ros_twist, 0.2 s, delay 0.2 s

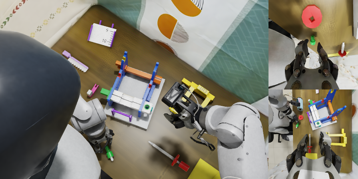R 361 -178 273, -4 68 -73, 99 -8 -14, 39. L 171 -27 59, -13 -23 -97, 87 -49 0, 27. Camera 113 -203 1105, 28 19 -94, 55 -83 0

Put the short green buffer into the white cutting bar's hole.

right_twist: {linear: {x: 0.000, y: 0.000, z: 0.000}, angular: {x: 0.00, y: 0.00, z: 0.00}}
right_gripper: {position: 0.039}
left_twist: {linear: {x: -0.002, y: -0.004, z: -0.035}, angular: {x: 0.00, y: 0.00, z: 0.00}}
left_gripper: {position: 0.028}
